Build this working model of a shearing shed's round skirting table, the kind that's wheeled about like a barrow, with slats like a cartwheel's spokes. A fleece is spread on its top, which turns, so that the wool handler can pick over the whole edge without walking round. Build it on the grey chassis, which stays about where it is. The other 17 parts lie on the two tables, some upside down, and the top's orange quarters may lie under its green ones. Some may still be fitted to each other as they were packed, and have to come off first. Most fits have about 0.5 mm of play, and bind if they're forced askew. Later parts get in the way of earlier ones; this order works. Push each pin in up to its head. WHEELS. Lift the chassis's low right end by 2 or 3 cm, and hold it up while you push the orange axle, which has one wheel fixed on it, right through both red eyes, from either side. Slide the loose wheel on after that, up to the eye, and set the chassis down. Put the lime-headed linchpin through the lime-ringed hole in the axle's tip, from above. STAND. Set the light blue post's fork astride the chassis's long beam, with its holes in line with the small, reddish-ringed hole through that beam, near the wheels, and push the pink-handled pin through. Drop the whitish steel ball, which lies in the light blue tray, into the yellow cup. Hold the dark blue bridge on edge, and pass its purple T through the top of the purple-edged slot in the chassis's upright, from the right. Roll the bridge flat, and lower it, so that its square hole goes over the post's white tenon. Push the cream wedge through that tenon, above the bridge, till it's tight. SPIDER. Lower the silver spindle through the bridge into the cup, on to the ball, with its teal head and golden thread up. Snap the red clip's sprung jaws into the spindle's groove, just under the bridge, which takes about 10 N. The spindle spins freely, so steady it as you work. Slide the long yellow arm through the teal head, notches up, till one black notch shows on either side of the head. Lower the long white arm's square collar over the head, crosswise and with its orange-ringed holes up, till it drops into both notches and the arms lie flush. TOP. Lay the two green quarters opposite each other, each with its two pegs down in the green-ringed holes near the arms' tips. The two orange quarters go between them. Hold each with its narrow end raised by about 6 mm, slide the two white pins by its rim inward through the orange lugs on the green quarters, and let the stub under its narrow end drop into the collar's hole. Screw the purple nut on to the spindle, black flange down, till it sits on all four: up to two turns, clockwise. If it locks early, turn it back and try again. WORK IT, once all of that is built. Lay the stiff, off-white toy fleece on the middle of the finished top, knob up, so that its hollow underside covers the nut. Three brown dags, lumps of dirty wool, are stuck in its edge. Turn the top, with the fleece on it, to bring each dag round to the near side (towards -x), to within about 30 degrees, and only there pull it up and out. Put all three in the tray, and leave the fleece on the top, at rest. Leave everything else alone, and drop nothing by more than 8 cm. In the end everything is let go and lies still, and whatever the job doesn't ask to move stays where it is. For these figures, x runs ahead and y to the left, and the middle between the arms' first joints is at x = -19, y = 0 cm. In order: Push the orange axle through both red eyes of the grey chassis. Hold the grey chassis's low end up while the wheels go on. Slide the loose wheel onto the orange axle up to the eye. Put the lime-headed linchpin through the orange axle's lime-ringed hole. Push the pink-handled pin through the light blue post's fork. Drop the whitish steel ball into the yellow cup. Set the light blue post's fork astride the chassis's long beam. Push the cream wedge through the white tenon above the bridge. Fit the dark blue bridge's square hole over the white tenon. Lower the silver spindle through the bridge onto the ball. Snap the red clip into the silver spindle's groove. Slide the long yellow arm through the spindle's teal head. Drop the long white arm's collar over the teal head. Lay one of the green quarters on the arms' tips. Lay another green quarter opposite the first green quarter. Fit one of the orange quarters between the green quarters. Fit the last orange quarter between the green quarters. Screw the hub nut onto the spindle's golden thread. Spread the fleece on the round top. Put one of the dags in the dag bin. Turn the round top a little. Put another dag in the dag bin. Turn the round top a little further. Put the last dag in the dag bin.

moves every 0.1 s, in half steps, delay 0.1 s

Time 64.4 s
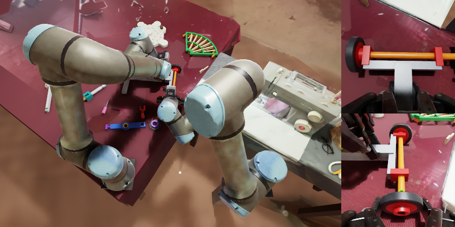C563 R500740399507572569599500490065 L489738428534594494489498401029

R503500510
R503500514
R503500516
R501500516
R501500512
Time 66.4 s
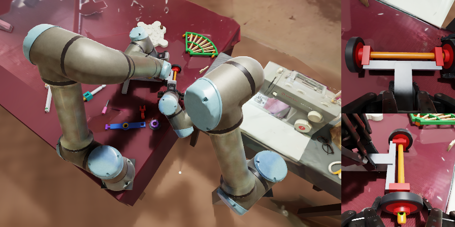C563 R501740407507572569599500490065 L489738428534594494489498401029

R500500504
R500500504
R502500504
R502500504
R500500504
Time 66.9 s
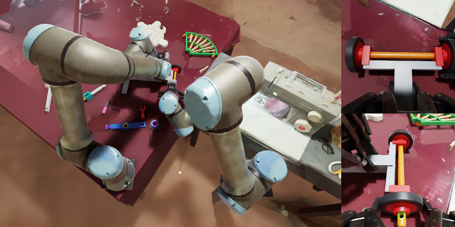C563 R501740408507572569599500490065 L489738428534594494489498401029

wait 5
R500500502 L500500502
hold
R500500502
R500500502
hold
R500500502500500500518
R500500500500500500518
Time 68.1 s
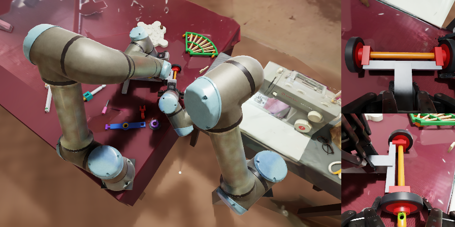C563 R501740408507572569600500490065 L489738428534594494489498401029

R500500500500500500518
R502502500500500500512
hold
hold
hold
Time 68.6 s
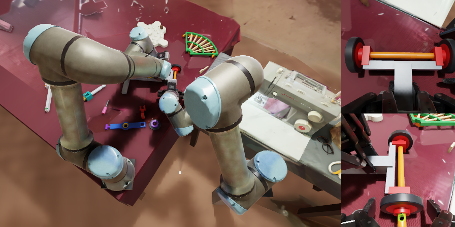C563 R501740408507572569599500490082 L489738428534594494489498401029

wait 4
R498494492
R497490486
R497484476
R498482474
R498480472
R498482474
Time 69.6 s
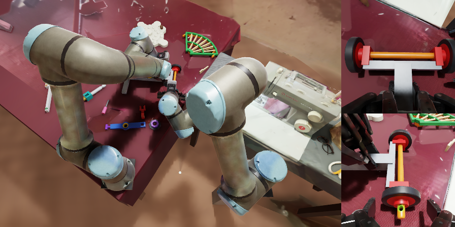C563 R501738404507572569600500490082 L489738428534594494489498401029

R500480474
R504478474
R507474476
R507476476498502502500
R507476478
